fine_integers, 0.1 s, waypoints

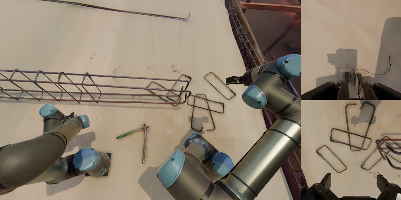R 371 -409 409, 45 2 -89, -1 100 1, 88. L 216 574 13, 0 0 -100, -88 -47 0, 16. Camera -108 21 1030, 50 1 -86, 4 -100 1
37113,-40943,40923,-118,26772,190,8759,21615,57398,1260,26894,-16234,-2,1636

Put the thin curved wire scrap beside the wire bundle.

37114,-40941,40925,-118,26771,190,8760,21584,57436,1328,26819,-16360,-13,0
